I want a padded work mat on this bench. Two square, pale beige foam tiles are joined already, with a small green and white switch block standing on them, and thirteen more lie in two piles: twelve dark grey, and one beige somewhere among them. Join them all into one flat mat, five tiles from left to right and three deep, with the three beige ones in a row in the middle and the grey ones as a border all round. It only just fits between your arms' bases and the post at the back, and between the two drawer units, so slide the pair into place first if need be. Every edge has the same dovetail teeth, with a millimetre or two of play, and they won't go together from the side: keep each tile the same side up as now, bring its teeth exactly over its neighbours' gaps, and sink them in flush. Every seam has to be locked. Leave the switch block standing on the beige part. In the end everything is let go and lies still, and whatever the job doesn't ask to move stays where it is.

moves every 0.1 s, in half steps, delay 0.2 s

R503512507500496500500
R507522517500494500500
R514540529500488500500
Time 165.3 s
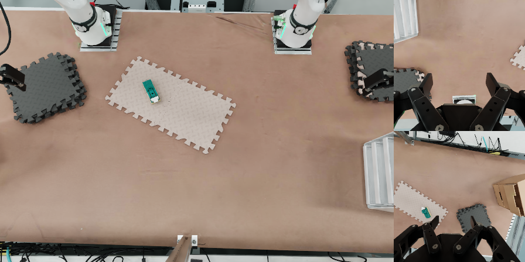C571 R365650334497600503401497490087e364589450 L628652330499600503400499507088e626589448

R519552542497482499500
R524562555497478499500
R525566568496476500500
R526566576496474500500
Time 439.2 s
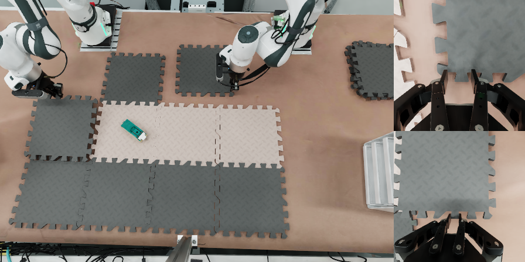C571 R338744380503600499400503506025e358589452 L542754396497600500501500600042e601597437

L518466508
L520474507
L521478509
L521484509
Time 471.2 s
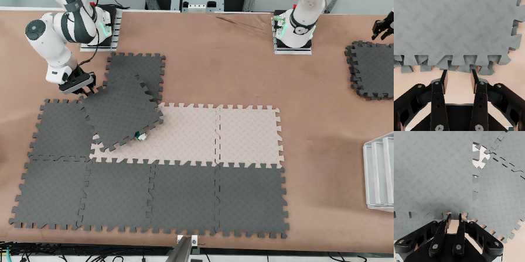C571 R376737378507599489414500449026e369587464 L723743455499600493400500505042e646589464

R409490508502476499490
R410490516502466499490
R412488522502460499490
R418488526502454499490
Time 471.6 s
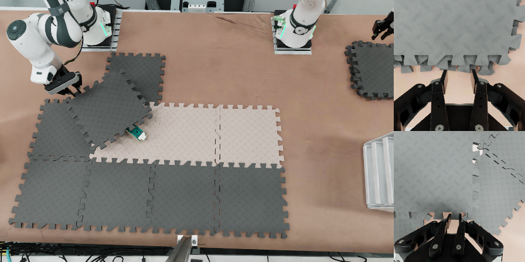C571 R361737379507599489419500441026e366587464 L723743455499600493400500505042e646589464

R424488530502450499490
R432488534502448499490
R434488535502446499490
R435488537503446501490
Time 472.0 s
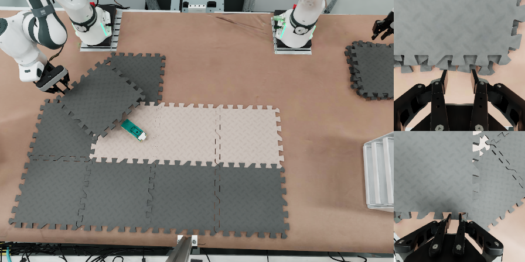C571 R349737382510599492435500424026e363587465 L723743455499600493400500505042e646589464

R433488537503446501490
R429488539503444503490
R425488538503444503490
R416490538502444506490
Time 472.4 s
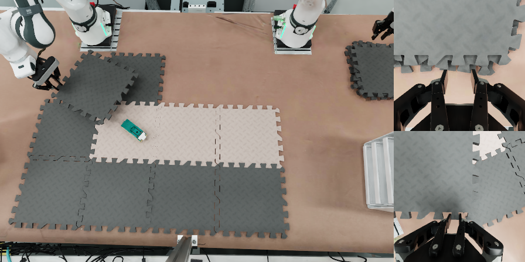C571 R340737387512599494458500409026e361586467 L723743455499600493400500505042e646589464

R409490536503446507490
R403492527503456514490
R407492520504466516490
R419492508504476516490
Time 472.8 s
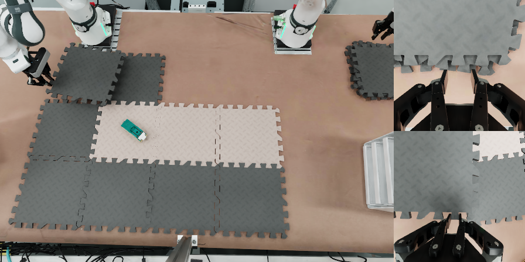C571 R329737393512599496483498401026e359586468 L723743455499600493400500505042e646589464

R428500498504484516490
R435506493501490514490
R441512493503494514490
R444518494505496513490
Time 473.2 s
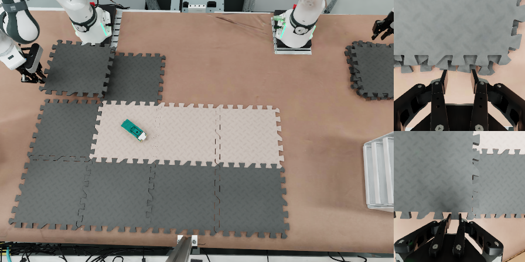C571 R321737395506600497494497400026e358586468 L723743455499600493400500505042e646589464

R450520498506496510490
R458522497506498509490
R465524494505498507490
R470526495507498506490
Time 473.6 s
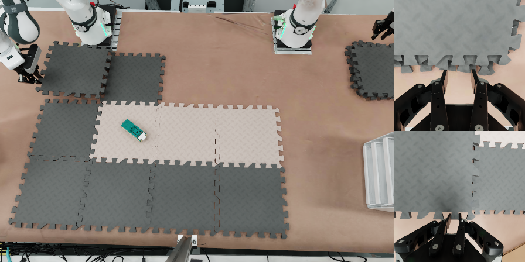C571 R317738395503600495496496400026e357587467 L723743455499600493400500505042e646589464

R473528496507498506490
R473522496506498504490
R474516493506498504490
R476512492506498504490
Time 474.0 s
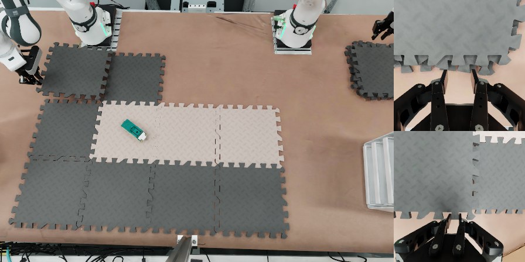C571 R316740395501600496496496400026e356587464 L723743455499600493400500505042e646589464

R475508491504498505490
R475506491504498505490
R475506491504498505490
R478508494505498502490
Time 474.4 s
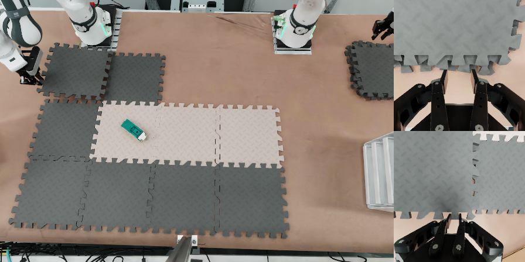C571 R315741395501600496496496400026e356587462 L723743455499600493400500505042e646589464

R483508496
R491506499
hold
R503498503
